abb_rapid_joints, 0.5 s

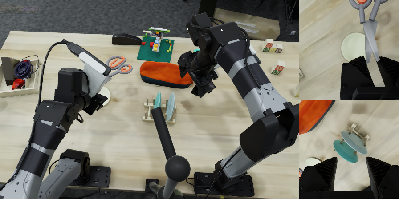R joints 25 88 94 -83 -2 81, 279 -111 219, 20 14 -97, -80 -55 -24, 57. L joints -8 40 41 -45 0 28, 250 211 177, 71 -11 -69, -45 -83 -33, 24. Camera -204 -6 872, 53 3 -85, 6 -100 0
T_ROB_R: MoveAbsJ [25.0,87.7,94.4,-82.6,-2.2,80.8], vmax, fine, tool0;
T_ROB_R: g_MoveTo 57.1;
T_ROB_L: MoveAbsJ [-8.4,40.0,41.5,-44.8,0.5,27.9], vmax, fine, tool0;
T_ROB_L: g_MoveTo 24.5;

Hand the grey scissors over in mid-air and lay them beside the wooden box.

T_ROB_R: MoveAbsJ [24.6,86.3,92.8,-82.9,-2.5,79.9], vmax, fine, tool0;
T_ROB_R: g_MoveTo 57.8;
T_ROB_L: MoveAbsJ [18.5,50.3,45.2,-44.6,21.5,40.1], vmax, fine, tool0;
T_ROB_L: g_MoveTo 0.0;
